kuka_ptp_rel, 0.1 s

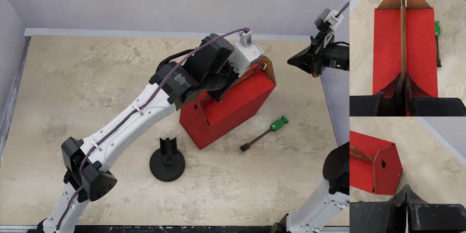R joints -22 115 116 -63 -61 -56, 473 -340 247, 53 73 -44, 80 -60 -3, 0. L joints -49 131 141 -47 7 5, 389 -150 239, 44 -68 -59, -84 -54 0, 4. Camera 13 10 862, 41 -3 -91, 0 -100 3

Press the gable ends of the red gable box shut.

R: PTP_REL {A1 0.79, A2 -1.44, A3 -2.15, A4 1.92, A5 0.44, A6 1.07}
L: PTP_REL {A1 0.00, A2 -0.03, A3 -0.09, A4 0.05, A5 0.00, A6 0.00}
L: GRIP(0.0)
